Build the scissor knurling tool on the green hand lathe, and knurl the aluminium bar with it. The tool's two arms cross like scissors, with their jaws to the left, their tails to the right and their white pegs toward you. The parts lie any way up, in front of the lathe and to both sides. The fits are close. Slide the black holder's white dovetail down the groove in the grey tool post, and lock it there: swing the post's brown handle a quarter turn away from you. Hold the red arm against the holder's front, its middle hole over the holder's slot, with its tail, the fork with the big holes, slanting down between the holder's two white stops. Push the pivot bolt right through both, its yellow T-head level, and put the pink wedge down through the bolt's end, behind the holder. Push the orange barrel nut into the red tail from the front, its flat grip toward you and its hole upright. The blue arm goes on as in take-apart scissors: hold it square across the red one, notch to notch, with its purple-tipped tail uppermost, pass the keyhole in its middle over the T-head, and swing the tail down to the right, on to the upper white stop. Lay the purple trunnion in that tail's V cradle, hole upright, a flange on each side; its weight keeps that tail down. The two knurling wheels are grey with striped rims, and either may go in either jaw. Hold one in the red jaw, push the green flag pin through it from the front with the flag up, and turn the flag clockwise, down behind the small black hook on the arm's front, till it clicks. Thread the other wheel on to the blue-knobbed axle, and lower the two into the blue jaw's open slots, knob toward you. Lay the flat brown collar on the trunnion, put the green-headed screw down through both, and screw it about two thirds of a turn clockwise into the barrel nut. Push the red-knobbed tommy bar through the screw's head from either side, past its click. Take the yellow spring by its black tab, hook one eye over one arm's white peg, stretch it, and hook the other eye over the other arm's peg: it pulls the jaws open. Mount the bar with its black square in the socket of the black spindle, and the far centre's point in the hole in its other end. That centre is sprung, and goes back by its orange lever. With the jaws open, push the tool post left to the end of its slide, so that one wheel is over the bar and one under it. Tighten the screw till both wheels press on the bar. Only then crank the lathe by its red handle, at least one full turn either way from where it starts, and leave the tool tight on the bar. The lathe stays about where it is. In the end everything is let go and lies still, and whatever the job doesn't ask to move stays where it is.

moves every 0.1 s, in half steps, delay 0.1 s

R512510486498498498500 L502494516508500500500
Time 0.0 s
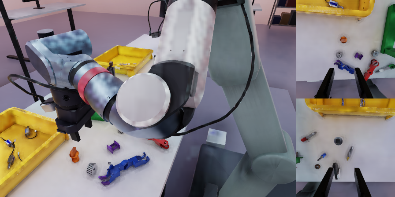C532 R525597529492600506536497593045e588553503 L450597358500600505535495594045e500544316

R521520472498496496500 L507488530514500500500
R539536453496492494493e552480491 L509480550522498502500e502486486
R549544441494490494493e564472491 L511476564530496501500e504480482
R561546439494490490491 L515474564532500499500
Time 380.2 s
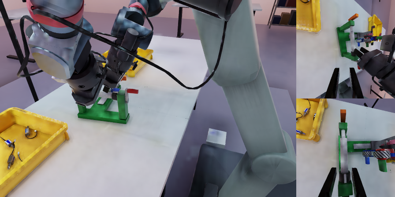C532 R458593419459589518527494596033e498518468 L455579387498579562531442575021e483483309

R484458508480518500500
R484460504480520500500
R484460504480520500500e505500530
R486460504480520500500e505500530
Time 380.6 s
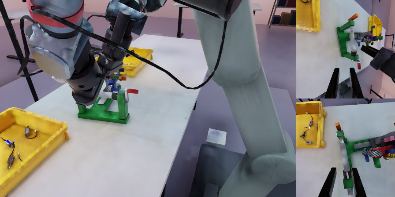C532 R454584420460591510541508591033e498515475 L455579387498579562531442575021e483483309

R486462506478520500500
R486460506478520500500
R486462508480520498500
R486462506480518498500
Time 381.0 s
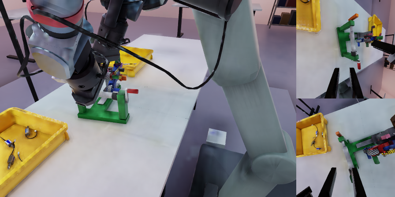C532 R451576422461592502554522581033e499514481 L455579387498579562531442575021e483483309

R486466510480520498500
R488472514480520498500
R490478520480520498500
R492482524480520498500
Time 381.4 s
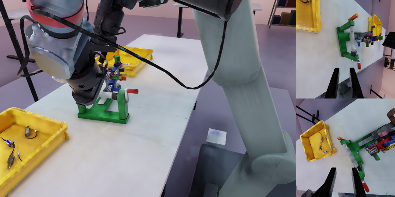C532 R448568424461592494565532568033e500513486 L455579387498579562531442575021e483483309

R493490532480520498500
R495496538480520498500
R497500542480520498500e529528545
R497502542480520498500e533530543
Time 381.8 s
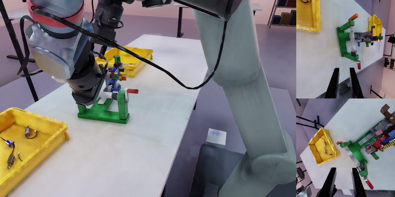C532 R447566431460591486575541552033e504515495 L455579387498579562531442575021e483483309

R497504544478522498495
R495502546480522498495
R497504546480520496493
R497504544480520496495
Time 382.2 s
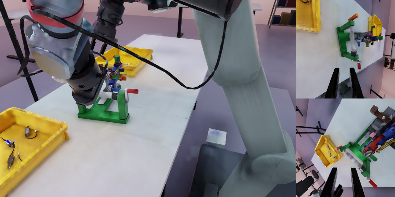C532 R445566440458588479582547533028e511520504 L455579387498579562531442575021e483483309

R497504546480520496493
R497502544478520498495
R495502546480520498493
R497504546480520496495
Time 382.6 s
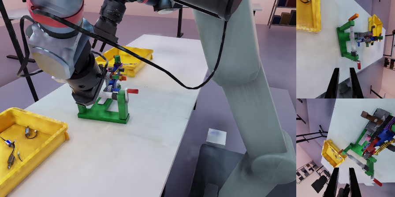C532 R444566449455585472586550514019e518523511 L455579387498579562531442575021e483483309

R495502548478520496492e538524521
R495504550480520496494e538524519
R497504548480520496495
R497504546478520496500
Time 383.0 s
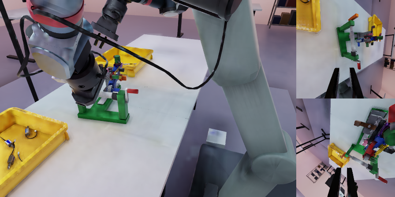C532 R443566459452581466587548494009e526526516 L455579387498579562531442575021e483483309

R495504548478520496500
R495504550480520496500
R495502550480520496493
R497502548478520496493
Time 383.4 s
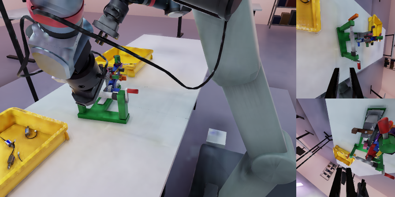C532 R442566469449576460586544474003e532528520 L455579387498579562531442575021e483483309

R495504550478518496500
R495504550478518494500
R495502550478520494500
R495502550478518496500e520518500
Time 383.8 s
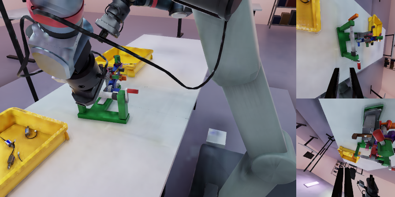C532 R441565479445571455582535455000e538530522 L455579387498579562531442575021e483483309

R495504550478518496500e518520498
R497506546476518496500
R499512540476516496500
R501520534476516494500
